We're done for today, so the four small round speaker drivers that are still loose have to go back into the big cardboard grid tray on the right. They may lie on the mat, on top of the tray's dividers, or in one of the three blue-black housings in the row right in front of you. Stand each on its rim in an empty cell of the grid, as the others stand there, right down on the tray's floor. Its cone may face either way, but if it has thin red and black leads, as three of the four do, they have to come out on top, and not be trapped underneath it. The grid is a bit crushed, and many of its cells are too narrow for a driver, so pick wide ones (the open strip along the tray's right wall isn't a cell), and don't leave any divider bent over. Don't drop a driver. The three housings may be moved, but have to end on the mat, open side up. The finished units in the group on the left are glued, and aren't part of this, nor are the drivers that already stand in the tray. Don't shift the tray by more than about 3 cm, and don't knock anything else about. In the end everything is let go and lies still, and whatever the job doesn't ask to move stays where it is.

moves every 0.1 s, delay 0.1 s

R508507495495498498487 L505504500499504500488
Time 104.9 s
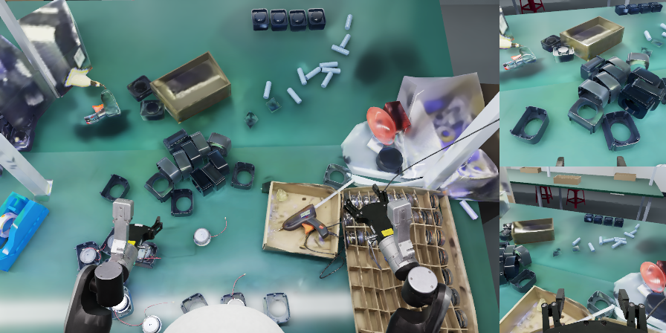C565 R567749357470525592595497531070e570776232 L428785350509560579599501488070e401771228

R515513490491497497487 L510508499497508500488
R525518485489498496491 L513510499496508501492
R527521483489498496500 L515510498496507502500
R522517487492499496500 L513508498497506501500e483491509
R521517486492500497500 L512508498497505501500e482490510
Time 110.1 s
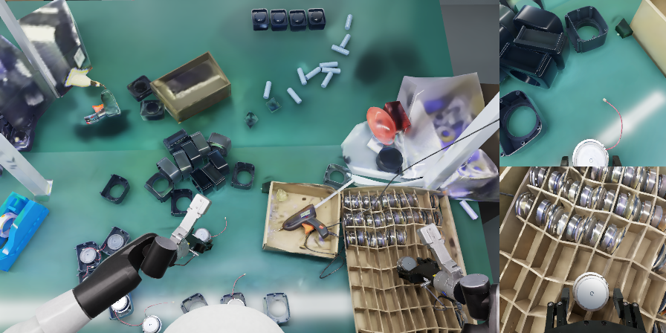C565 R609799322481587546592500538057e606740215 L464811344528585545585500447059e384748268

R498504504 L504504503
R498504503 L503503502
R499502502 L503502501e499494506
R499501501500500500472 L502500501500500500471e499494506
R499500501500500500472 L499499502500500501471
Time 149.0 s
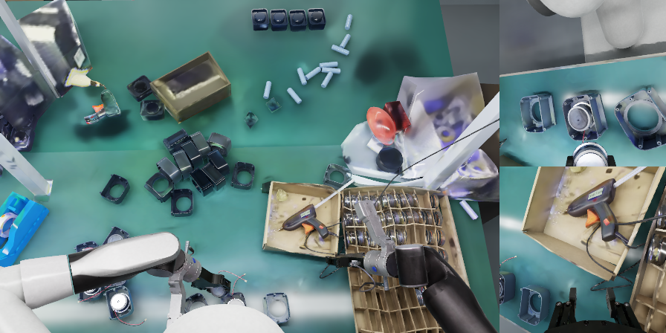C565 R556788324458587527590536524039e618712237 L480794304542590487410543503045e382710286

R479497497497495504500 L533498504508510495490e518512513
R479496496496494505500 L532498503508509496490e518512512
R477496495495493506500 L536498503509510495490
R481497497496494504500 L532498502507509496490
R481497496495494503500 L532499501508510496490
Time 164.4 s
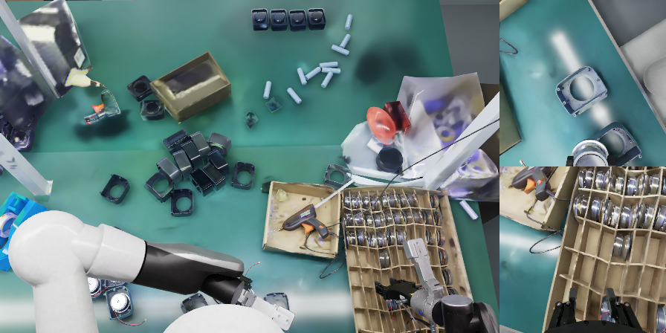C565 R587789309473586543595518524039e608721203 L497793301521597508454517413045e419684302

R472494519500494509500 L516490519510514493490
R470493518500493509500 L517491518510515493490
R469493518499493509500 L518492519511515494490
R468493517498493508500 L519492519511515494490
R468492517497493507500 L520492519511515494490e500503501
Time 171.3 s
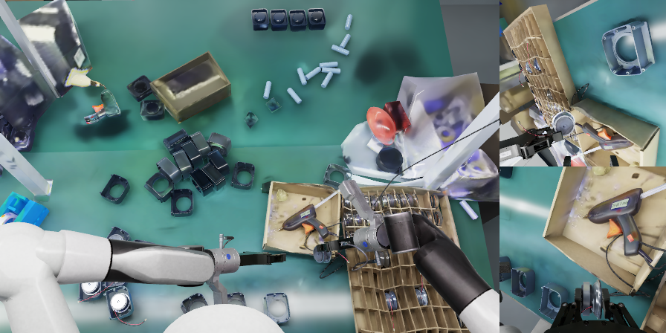C565 R548782330454588512587542527026e615699257 L516775321573564522432569524052e405685298

R531505502504507491490 L480495498e475505489
R534507502504508490490 L480495497
R531508501504507491490 L481496497
R528509500504507491490 L482496498
R524509499503507491490 L485496497e479507488
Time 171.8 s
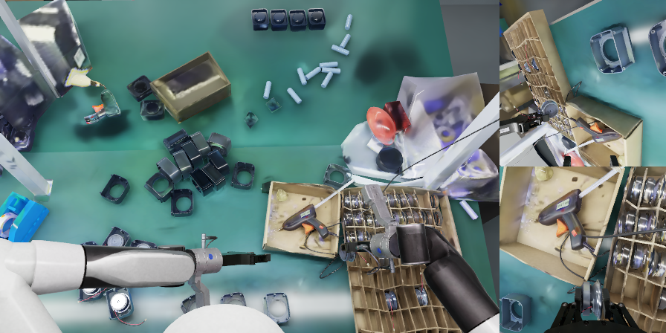C565 R565785332472593524596524517026e617706247 L506773321573564522432569524052e394685292

R520508499502505493490 L487497497500499501500e480510489
R515506499502504494490 L490497497
R509504499501503496490 L495498497
R506504499501502497490 L495499498
R508504500502503495490 L495500497501500500500e491507495
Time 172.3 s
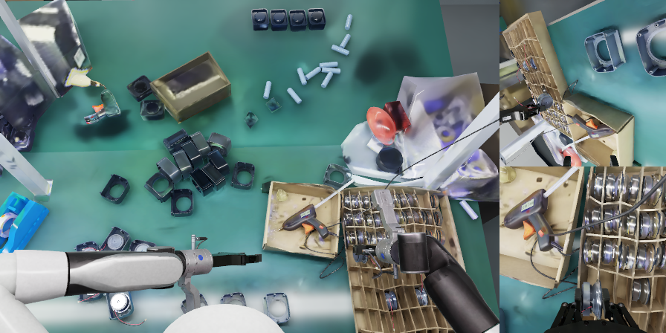C565 R575789332487595530599511508026e618710243 L500771320573565523431569524052e387687287

R508504498502503495490 L495499497e490509494
R506503498501502496490 L496499497
R506503499501502496490 L496500497500499500500
R505503499501502496490 L496500497
R505504499501502496490 L496500497
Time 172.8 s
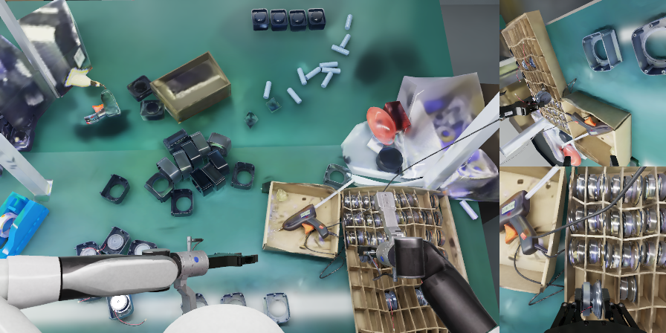C565 R579791332496594533600503504026e618711241 L498770319572564524431568524052e384689285

R504503499501502497490 L497500499
R502501499 L499500498e496506498
L499500498e496506498
L500501498
hold
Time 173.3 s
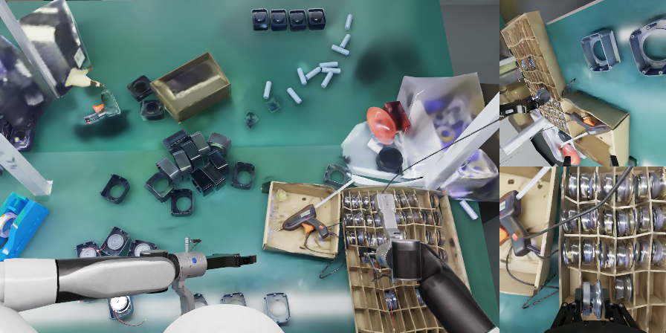C565 R581791331500594534600500502026e618711241 L497770319572565525431568524052e382691284

hold
hold
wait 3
R499503500
R499506499
R498507498
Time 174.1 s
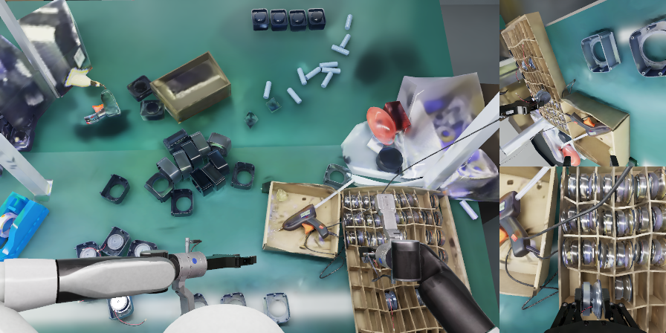C565 R581792331500594534600500501026e618711241 L497770319572565524431568524052e382691284

R499507499
R499506499
R500506499
R501506500
R502507500
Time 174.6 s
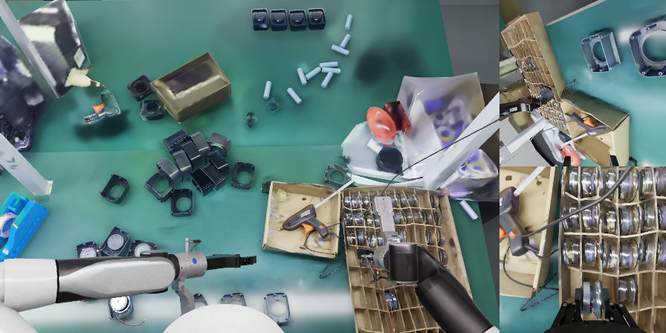C565 R580795331500594534600500502026e618710242 L497770319572565524431568524052e382691284

R502508499
R502508500
R501510500
R500511500
R500508499
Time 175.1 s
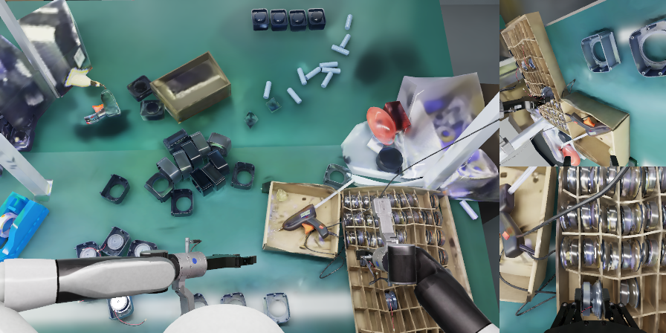C565 R581798331500594534600500502026e618709243 L497770319572565524431568524052e382691284

R500507499
R500508499
R500508499
R500506499
R500506499
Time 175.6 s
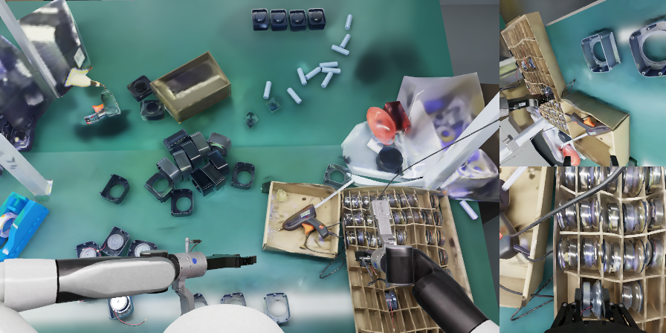C565 R581802331500594534600499502026e617708245 L497770319572565524431568524052e382691284

R500507499
R499506499
R499503499
R500502499
R500502499
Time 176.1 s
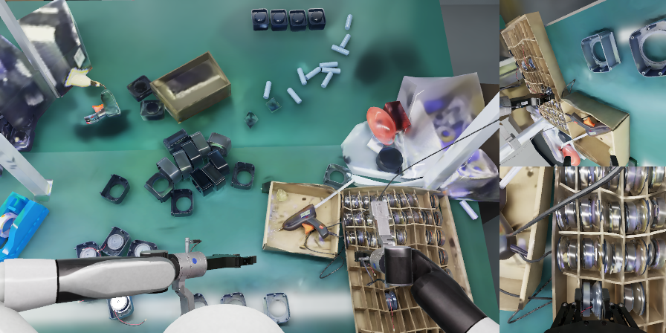C565 R581803331500594534600499502026e617707247 L497770319572565524431568524052e382691284

R500502499
R500502499
R499502499
R499502499
R500502499
R500502499
R500502499
R500502499
R500502499
R500502499
R500502499499500501515
R500502499499500501515
R500501499499500501512
R502502498
R503502498
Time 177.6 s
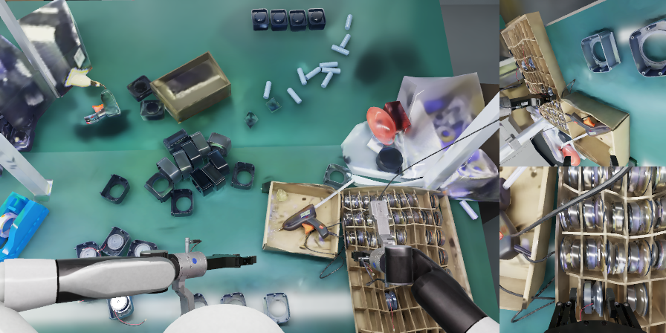C565 R580803331499594534600501502038e617707247 L497770319572565524431568524052e382691284

R503502498
R503502498
R503495498
R502488498
R499477502
R498471503
R502461498
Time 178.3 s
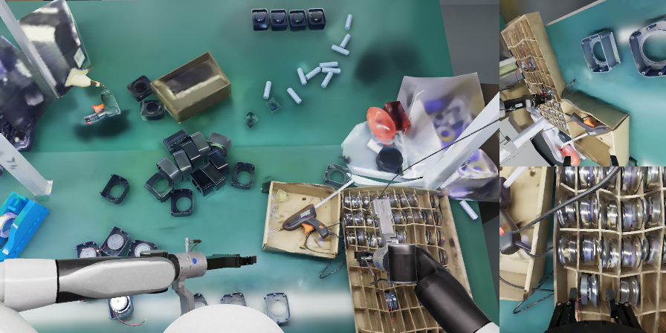C565 R581798330500595532600500502038e617710243 L497770319572565524431568524052e382691284

R506454493
R512452487503501501500
R517454481
R516463482
R514471486
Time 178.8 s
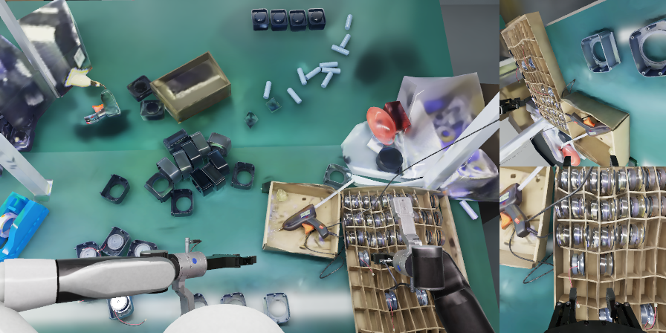C565 R587777323500594533600500502039e616720229 L497770319572565524431568524052e382691284

R507487490
R503500493
R499502497
hold
hold
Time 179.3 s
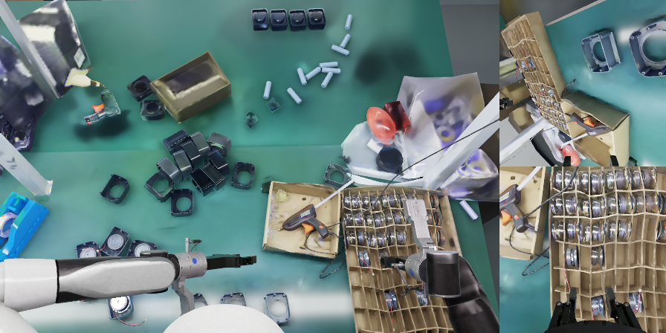C565 R590771320500594534600500501039e616716224 L497770319572565524431568524052e382691284

hold
hold
hold
hold
hold
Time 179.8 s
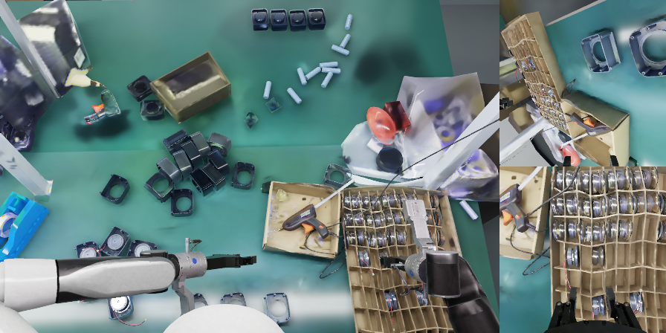C565 R590771320500594534600500501039e616716224 L497770319572565524431568524052e382691284

hold
hold
hold
hold
hold
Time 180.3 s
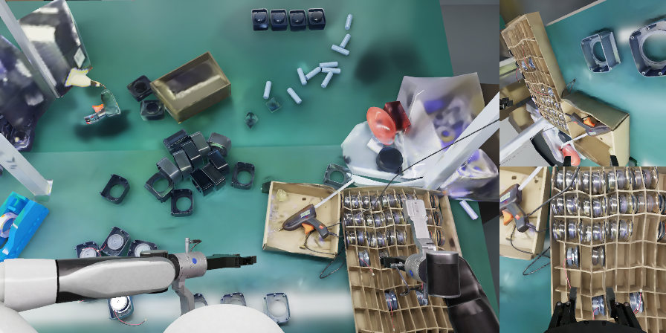C565 R590771320499594534600500501039e616716224 L497770319572565524431568524052e382691284

hold
hold
hold
hold
hold
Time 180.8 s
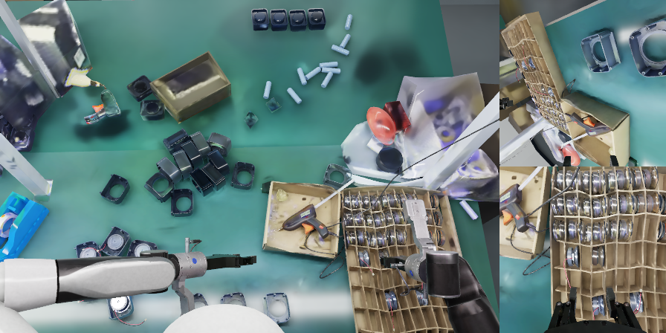C565 R590771320499594534600500501039e616716224 L497770319572565524431568524052e382691284

done
